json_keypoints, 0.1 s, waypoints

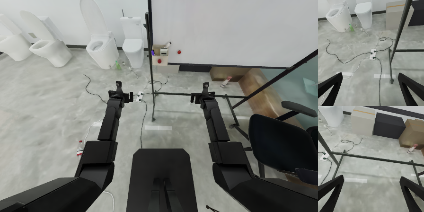R 608 -264 830, 85 -8 -52, -1 -99 13, 99. L 612 273 837, 85 9 -52, 2 -99 -15, 100. Base. Camera 218 26 1337, 50 0 -87, 0 -100 0
{"right": {"points": [505.9, -254.0, 892.8, 608.5, -204.9, 822.1, 606.8, -323.0, 838.0]}, "left": {"points": [509.9, 262.1, 899.5, 612.8, 214.1, 828.2, 610.6, 332.4, 845.7]}, "base": [0.0, 0.0, 0.000]}

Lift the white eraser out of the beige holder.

{"right": {"points": [505.9, -254.0, 892.8, 608.5, -205.0, 822.0, 606.8, -323.0, 838.1]}, "left": {"points": [509.9, 262.1, 899.5, 612.8, 214.2, 828.2, 610.6, 332.3, 845.7]}, "base": [14.3, 4.4, -0.005]}
